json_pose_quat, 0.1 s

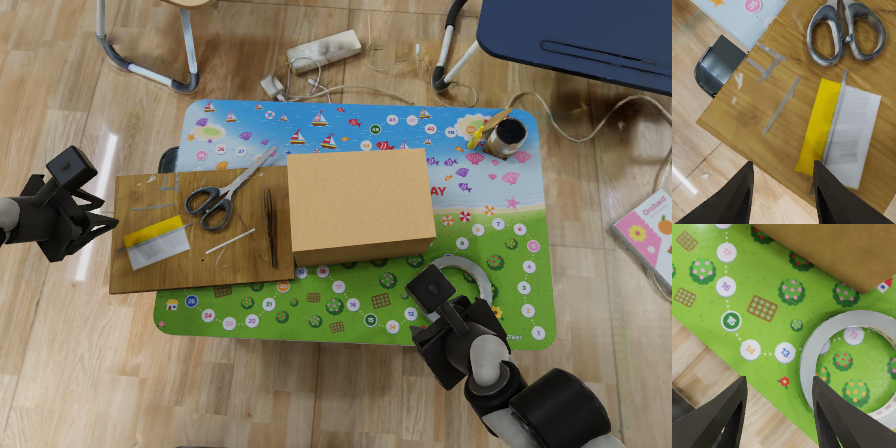R 451 -183 76, 38 33 -87, 65 -76 0, 41. L 589 287 82, 37 -41 -84, -74 -67 0, 37. Base. Camera 377 -61 732, 31 1 -95, 3 -100 0
{"right": {"position": [0.451, -0.183, 0.076], "rotation": [0.092, -0.905, -0.337, -0.242], "gripper": 0.041}, "left": {"position": [0.589, 0.287, 0.082], "rotation": [0.116, 0.875, -0.391, 0.261], "gripper": 0.037}, "base": [0.000, 0.000, 0.000]}

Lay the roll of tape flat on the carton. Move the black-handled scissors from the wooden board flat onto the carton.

{"right": {"rotation": [0.092, -0.905, -0.336, -0.242], "gripper": 0.042}, "left": {"rotation": [0.116, 0.876, -0.390, 0.260]}, "base": [0.002, -0.009, 0.007]}
